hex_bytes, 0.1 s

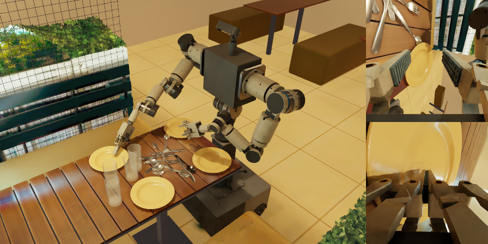R -399 1252 1516, -44 67 -61, -39 -75 -54, 0. L -4 1136 1573, -53 53 66, -33 -85 41, 48. Camera 1285, 0 56 83, 100 0 0

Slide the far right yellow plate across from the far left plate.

8057D27D3800800800FFF800800800800800800579
